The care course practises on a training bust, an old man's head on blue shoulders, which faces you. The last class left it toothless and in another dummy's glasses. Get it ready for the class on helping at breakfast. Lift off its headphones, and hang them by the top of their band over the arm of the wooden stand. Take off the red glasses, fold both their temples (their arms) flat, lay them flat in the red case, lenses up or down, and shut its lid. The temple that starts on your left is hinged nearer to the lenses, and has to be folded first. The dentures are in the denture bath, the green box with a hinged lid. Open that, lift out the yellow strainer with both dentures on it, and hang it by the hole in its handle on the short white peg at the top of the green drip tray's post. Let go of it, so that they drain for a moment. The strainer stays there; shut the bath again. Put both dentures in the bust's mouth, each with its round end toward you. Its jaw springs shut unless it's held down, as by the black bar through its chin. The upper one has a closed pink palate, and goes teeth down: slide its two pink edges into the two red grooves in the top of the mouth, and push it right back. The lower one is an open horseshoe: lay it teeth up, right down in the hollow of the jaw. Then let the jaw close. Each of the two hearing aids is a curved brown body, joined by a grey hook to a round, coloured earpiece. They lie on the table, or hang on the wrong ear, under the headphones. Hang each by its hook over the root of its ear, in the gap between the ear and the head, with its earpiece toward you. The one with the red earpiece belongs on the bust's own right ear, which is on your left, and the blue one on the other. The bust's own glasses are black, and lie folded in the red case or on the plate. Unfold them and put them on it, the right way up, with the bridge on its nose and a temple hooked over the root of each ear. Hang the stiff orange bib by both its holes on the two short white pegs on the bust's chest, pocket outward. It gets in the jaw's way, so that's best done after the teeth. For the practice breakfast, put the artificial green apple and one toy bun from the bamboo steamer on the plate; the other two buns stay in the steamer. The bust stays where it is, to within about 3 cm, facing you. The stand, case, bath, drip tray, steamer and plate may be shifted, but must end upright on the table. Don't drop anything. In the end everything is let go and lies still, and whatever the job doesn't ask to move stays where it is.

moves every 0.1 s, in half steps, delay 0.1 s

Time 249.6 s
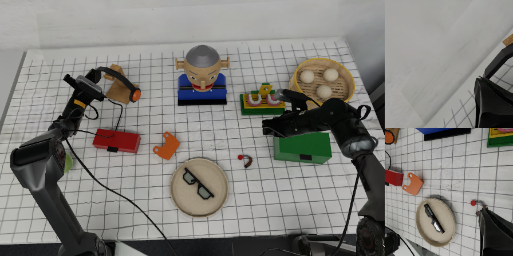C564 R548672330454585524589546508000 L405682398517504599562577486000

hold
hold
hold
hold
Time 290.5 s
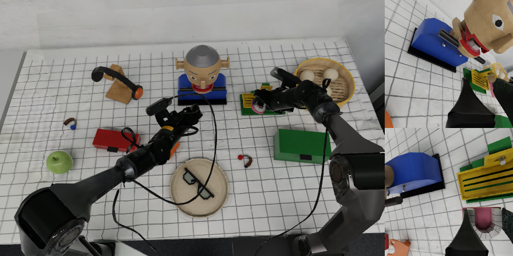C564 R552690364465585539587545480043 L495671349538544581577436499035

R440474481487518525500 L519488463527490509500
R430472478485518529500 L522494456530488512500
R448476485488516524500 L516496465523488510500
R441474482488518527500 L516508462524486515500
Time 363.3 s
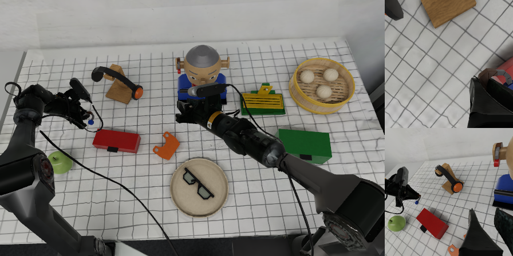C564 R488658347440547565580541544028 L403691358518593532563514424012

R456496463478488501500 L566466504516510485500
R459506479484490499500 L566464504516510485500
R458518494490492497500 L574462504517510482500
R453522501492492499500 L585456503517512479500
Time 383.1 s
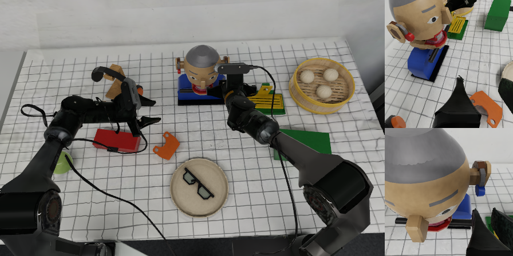C564 R523667372497556583600501503019 L469664343576556532529514405049

R506488475 L557548453493532518500
R505490491 L548540461495526516500
R508490494 L547542456495528516500
R508490494 L548544451495530519500
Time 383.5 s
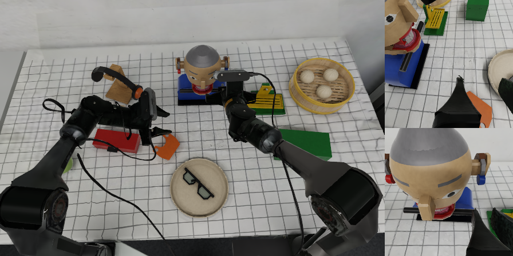C564 R522666367495555583600502505019 L477670336575564517512513402049

R508492494 L540538460495526516500
R506492495 L540540454496528518500
R505496496 L542544450497532520500
L534536459497526515500
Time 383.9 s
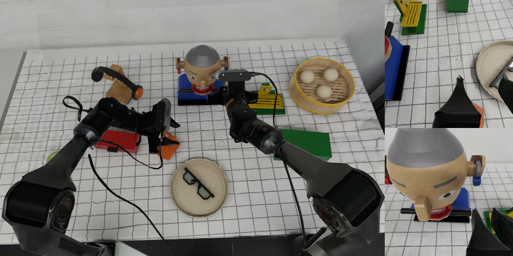C564 R523665366496555584600501504019 L484675329570571505496511401049

L533538454498528517500
L535542448499532521500
L540548437501540524500
L538550431499542526500
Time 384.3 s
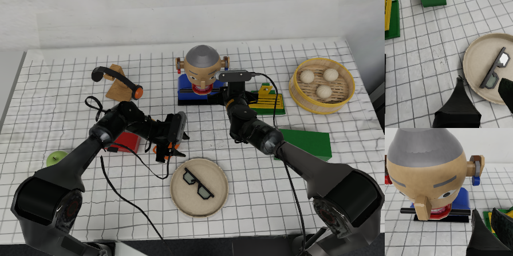C564 R523665366497555584600500504019 L490682320561578492476509403049

L532548433502542526500
L528546435502540526500
L525546438505540526500
L522544440505540526500
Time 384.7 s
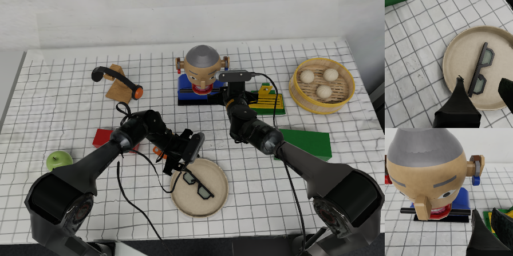C564 R523665366497555584600500504019 L495688310549585481455506411049

L517542444507540525500
L515536451506536521500
L511530461505528516500
L509530473504518512500
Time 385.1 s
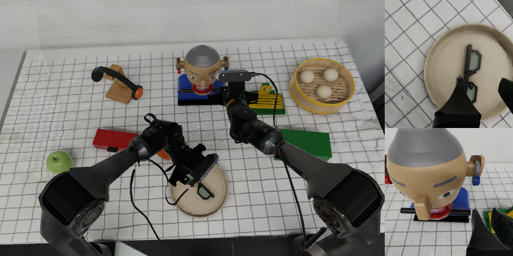C564 R523665366497555584600500504019 L498694300531592475435501424049

L509530483503512508500
L509530488501508504500
L508530491502504503500
L507530492
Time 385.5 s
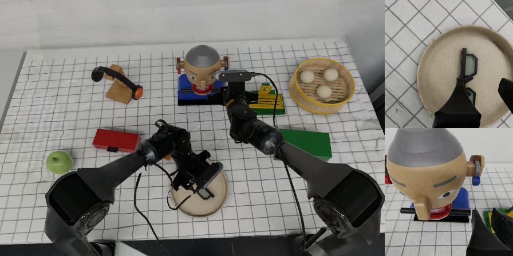C564 R523665366497555584600500504019 L499697297526593474430499428049

L507530492502506503500
L507528492502506503500
L507526492502506503500
L505522494
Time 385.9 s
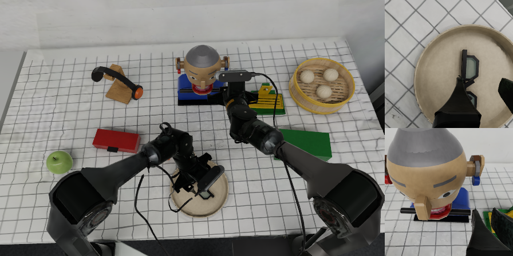C564 R523665366497555584600500504019 L499699296525593474430499429049

L504518495
L503514498
L502514499
L502514499
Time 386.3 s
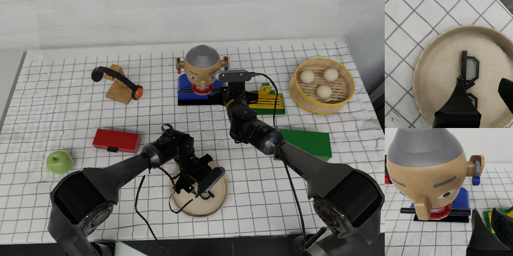C564 R523665366497555584600500504019 L500700295524594474429499429049

L502510499
L500506497
hold
hold
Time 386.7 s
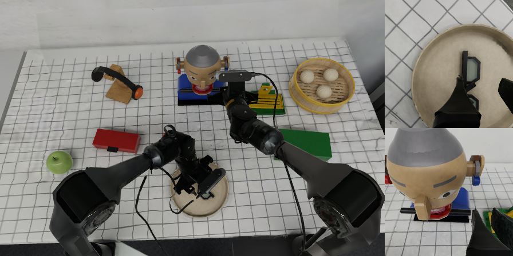C564 R523665366497555584600500504019 L500702295523594475429499430049

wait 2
L505518496
L506532495
L509538495498498501500
L508524497
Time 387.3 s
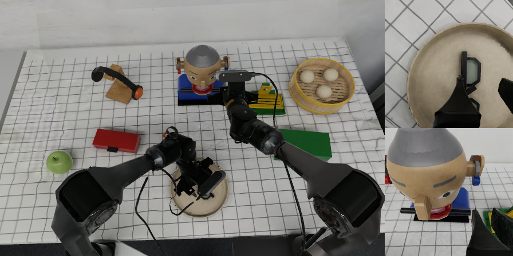C564 R523665366497555584600500504019 L500704294522594474428498431049

L509518495
L510516493
L510516493
L508512494
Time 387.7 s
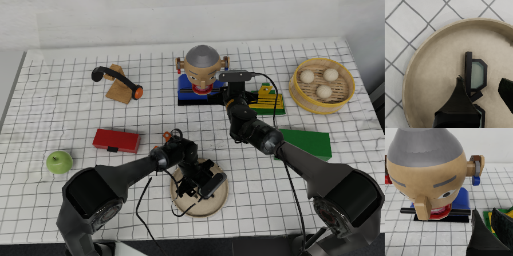C564 R523665366497555584600500504019 L501709294522594475428498430049

L508512494
L508512494
L510514493
L508512494
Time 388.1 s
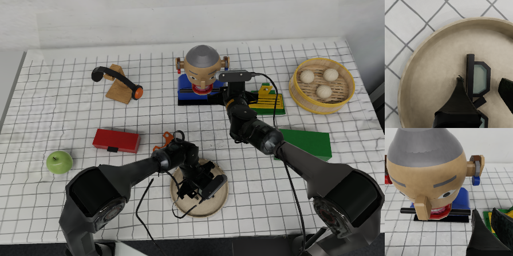C564 R523665366497555584600500504019 L501711293522594475428498430049

L508506497
L506502498
L505502496
L505500496
L503500498
L503502498
L503500498
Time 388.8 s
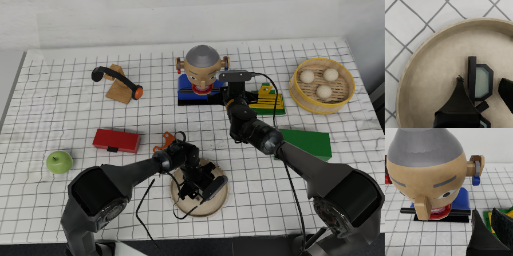C564 R523665366497555584600500504019 L502712293522594475429498430049

hold
hold
L500502500500500500494
L500502500500500500494
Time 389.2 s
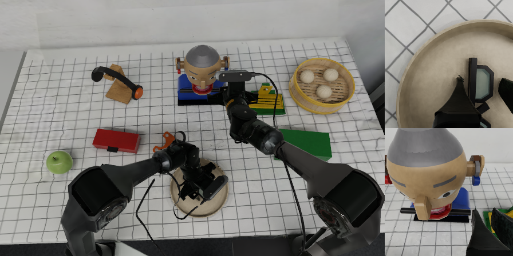C564 R523665366497555584600500504019 L502712293523594475429499430048

L499500498500500500488
L498500497498500501488
L498502497498500501488
L496500498498500501488
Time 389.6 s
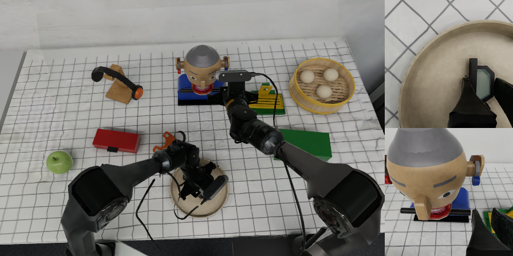C564 R523665366497555584600500504019 L503712293524594475429499429034

L496500498498500501488
L496500498498500501488
L496500498498500501494
L498500497498500501494
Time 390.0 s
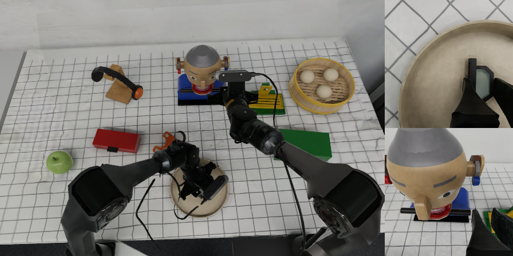C564 R523665366497555584600500504019 L503712293524594475429499429031

L498500497498500501494
L498500497500500500504
L497500500
L499500498
R492490496501486494539
R485480491504472489539
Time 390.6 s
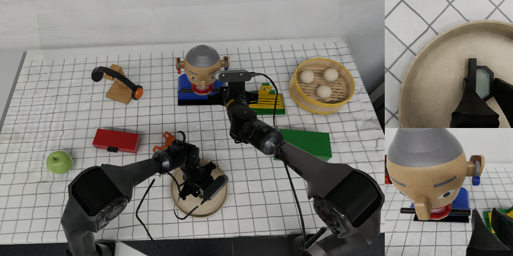C564 R523665366497555584600500504019 L503712293524594475429499429031

R476472485509462485524
R472470484510456487505
R474470482513456487500
R474468479516456485500
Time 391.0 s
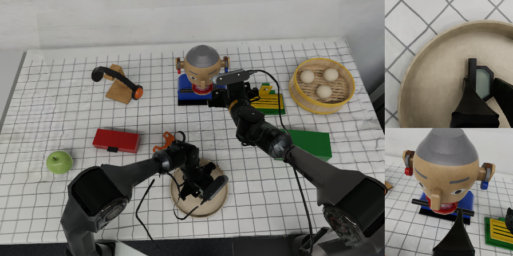C564 R521661364486552584598493520058 L503712293524594475429499429031

R473466475517458487500
R475464474519458485500
R475464471521458484500
R477464470523458485500
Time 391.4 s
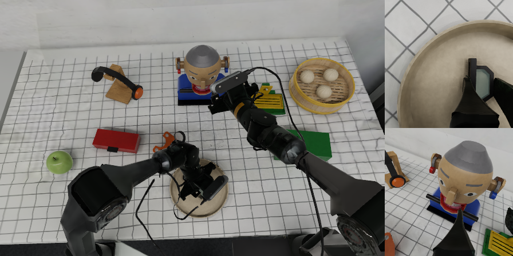C564 R517655359469546583588482543058 L503712293524594475429499429031

R477462467525460486500
R478462464525460486500
R478462461527460486500
R478462459527462486500
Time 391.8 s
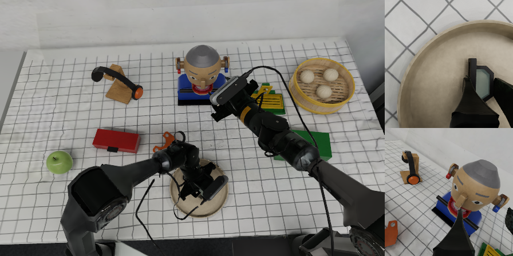C564 R514649354454538580575469558058 L503712293524594475429499429031

R480462457530464487500
R482460456531466488500
R483460455534466492500
R483458452532468493500
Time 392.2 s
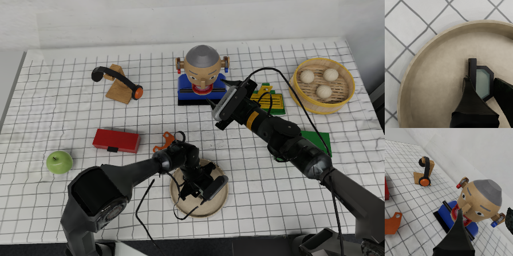C564 R511644348443531576560454565058 L503712293524594475429499429031

R485458451535468493500 L500480500
R485458448535470493500 L500458500
R489460446537470492500 L500432500
R489460446536470495500 L504408505499498496500
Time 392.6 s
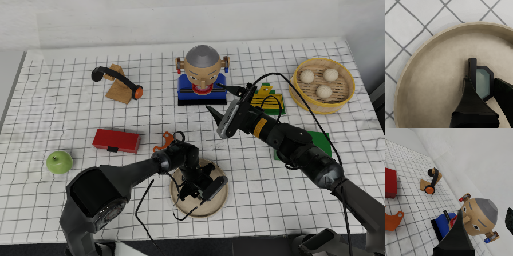C564 R509637338430520569544436563058 L502711292522594473429497430031

R490460445538472496500 L512400509496488485500
R491460442539472495500 L515402509490478477500
R494462439541474494500 L516408511485470471500
R495462438540474497500 L517410512483464468500
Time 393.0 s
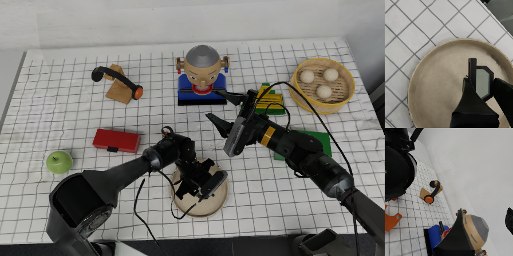C564 R508631329421510560531422554058 L502698291529591470433497426031

R496464435542476496500 L516416511482462471500
R497466434543476497500 L516418511482462473500
R500466434543478497500 L514422515480460477500
R500468434543478500500 L515426519480458480500
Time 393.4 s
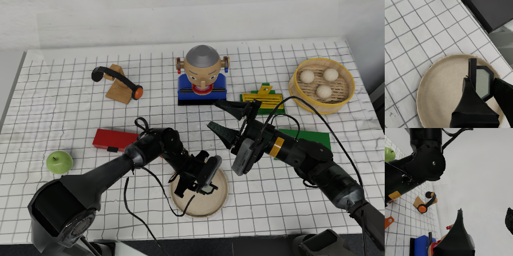C564 R507626319414500550522410539058 L504686292548582469449497414031

R502470433543480500500 L513430523479456483500
R503470432544480502500 L511430524479456486500
R505470431544482502500 L509430525479456486500
R506472430545482503500 L509428525476456485500
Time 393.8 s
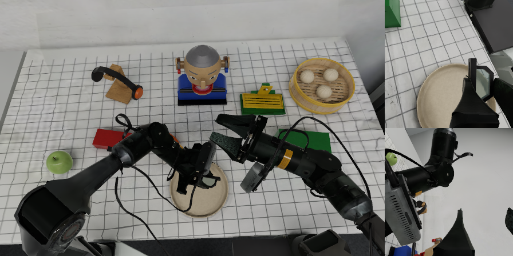C564 R508622309409492541518404521058 L506679294559576472467491406031

R508474431545482503500 L508428527476456485500
R509476430545484503500 L506426528475456484500
R487476450534488504500 L505424526477458483500
R464476472524490505500 L504422528475458481500
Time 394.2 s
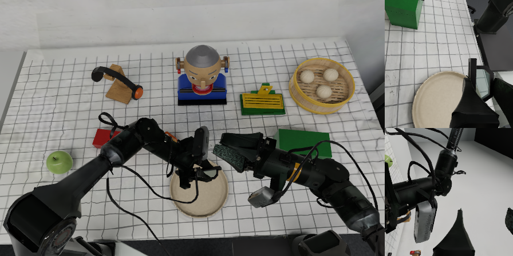C564 R509618298406483528517401498058 L507670297568569477489479403031

R468482492512494506500 L502422526474460482500
R485484507504500505500 L501422527473460481500
R495490514499504506500 L498420527473462481500
R497492515496504505500 L497416525474462479500
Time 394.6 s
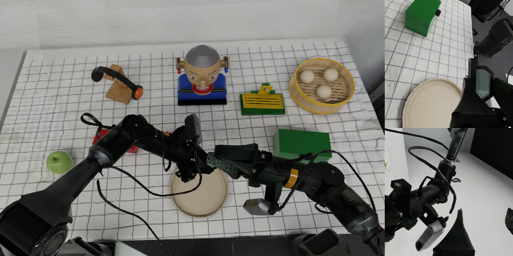C564 R505615291404479521518403486058 L507660301579560484511462408031

R498492517 L495416524473464478500
R498494514 L493414523472464476500
R499496511 L490414523472464476500
R499496506 L489414521471466475500
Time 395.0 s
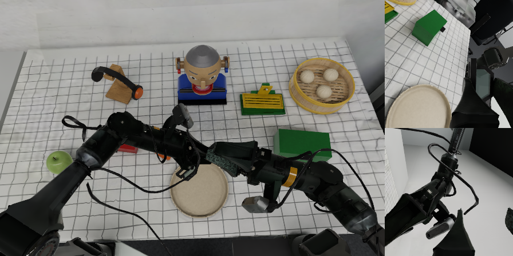C564 R505615293405478522519403487058 L506649304586550492524446420031

R500496503 L487412520471468475500
L487412520471468475500
L483410518469470473500
L482408516468472472500
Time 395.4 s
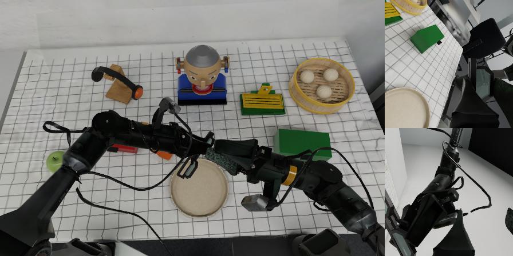C564 R505614293405477523520403487058 L504639307592539499530429436031

L481408517470472470500
L479410516471472472500
L477414515472472474500
L476420518473470475500
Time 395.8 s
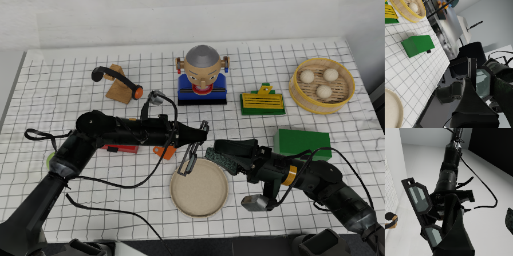C564 R505614293405477523520403487058 L502628308596527507528414456031

L482438516483476481500
L483444521485474484500
L483448521486474485500
L483448523487472487500
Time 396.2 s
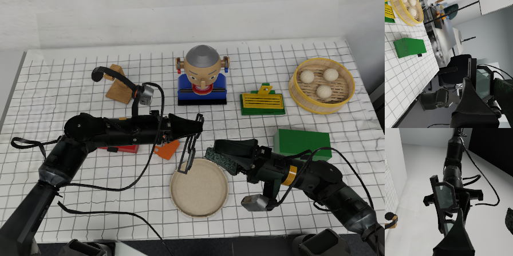C564 R505614293405477523520403487058 L499621310597521515525408471031

L486456518491480489500
L487460515494482489500
L488462514495482491500
L488458514495482491500
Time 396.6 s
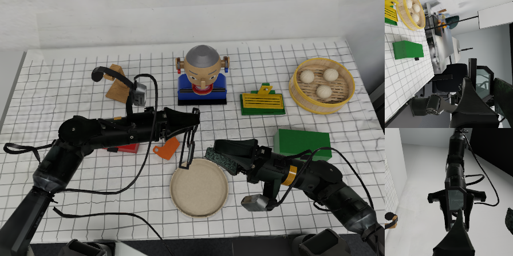C564 R505614293405477523520403487058 L498618312596519522524405481031

L487458515495482491500
L489460511497482492500
L489460509500484493500
L492464506504488495500
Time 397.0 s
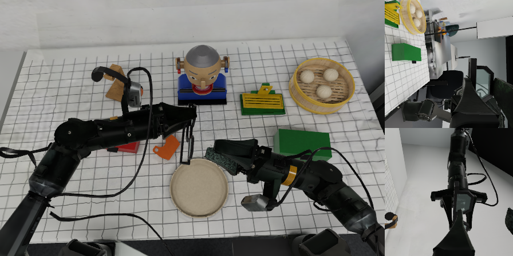C564 R505614293405477523520403487058 L496616314594518530522403490031

L494468505505494496500
L495470504508496497500
L495472504509496498500
L497472502509496498500
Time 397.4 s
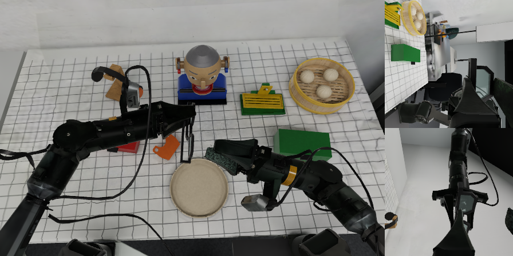C564 R505614293405477523520403487058 L496615314593518531521403492031

L497470502509496498500
L496476501508496497500
L497484500
L498492501
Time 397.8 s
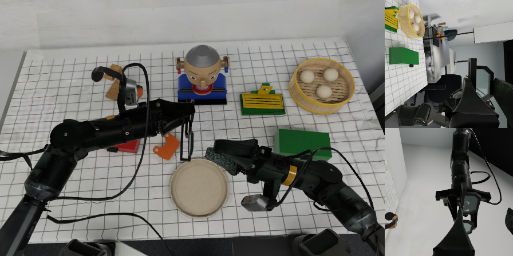C564 R505614293405477523520403487058 L496612314593516533521403490031

L500496500
hold
hold
R484502505
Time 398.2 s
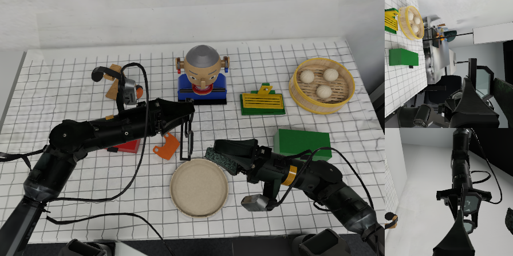C564 R505614293405477523520403487058 L496612315593516534521403489031

R472504509497498500500
R470504510
R473502511
R476502511
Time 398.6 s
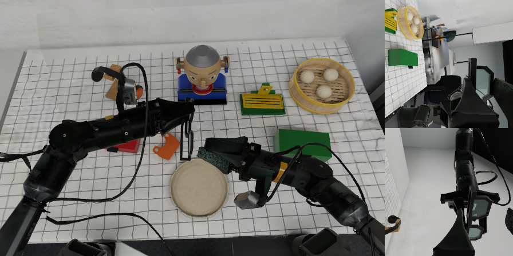C564 R500616295405479522519402491058 L496611314593515534520403488031

R480496507
R484496505501500502500
R484496505
R485494504
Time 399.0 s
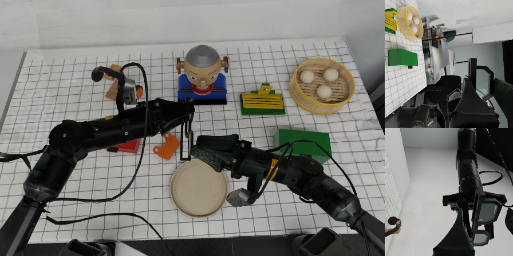C564 R497616296405479522519402491058 L496611314593515534520403488031

R485494504
R488494504
R494496502
R498496501
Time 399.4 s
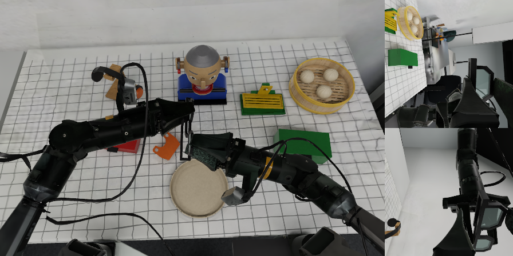C564 R494616297405479522520402492058 L496611314593515534520403488031

hold
hold
hold
hold
R499494498
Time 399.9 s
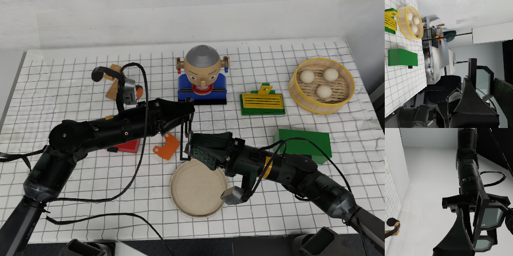C564 R494616297405479522520402491058 L496611314593515534520403488031

R499488498
R499490498
R500494500
hold
